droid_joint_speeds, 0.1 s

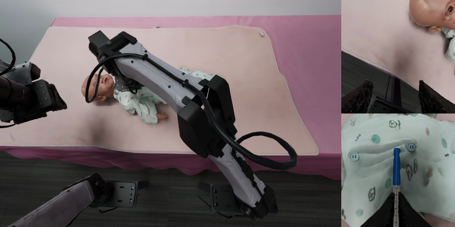R joints 49 140 134 -67 14 35, 381 155 92, 36 6 -93, 20 -98 2, 7. L joints 26 73 76 -78 0 -1, 219 339 205, 23 11 -97, 45 -89 0, 56. Camera 57 2 552, 41 3 -91, 3 -100 -2

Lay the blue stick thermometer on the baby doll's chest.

[0.00, 0.02, 0.05, -0.03, 0.00, 0.00, 1.00, 0.00, 0.00, 0.00, 0.00, 0.00, 0.00, 0.41]
